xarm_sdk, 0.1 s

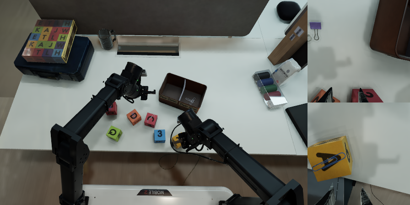R 259 -142 97, 16 4 -99, 28 -96 1, 27. L 453 67 120, 30 -29 -91, -16 -96 25, 25. Camera 55 -1 895, 42 2 -91, 3 -100 0
right.set_servo_cartesian([258.5, -141.6, 97.0, 179.3, -9.3, 16.6])
right.set_gripper_position(260)
left.set_servo_cartesian([452.7, 66.8, 119.5, 164.7, -19.1, -4.1])
left.set_gripper_position(241)

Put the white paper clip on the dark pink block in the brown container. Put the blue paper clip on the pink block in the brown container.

right.set_servo_cartesian([279.6, -110.7, 93.0, 179.1, -10.2, 6.1])
right.set_gripper_position(270)
left.set_servo_cartesian([441.8, 104.7, 107.5, 167.6, -12.8, -1.0])
left.set_gripper_position(248)
